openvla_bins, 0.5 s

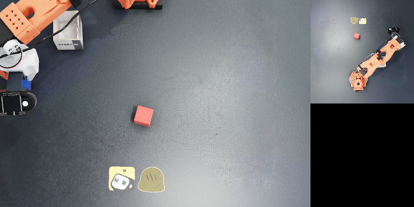R -253 -50 685, -15 32 94, 99 2 15, 28. Camera 705, 4 -22 -97

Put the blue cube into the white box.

131 122 113 126 126 128 32
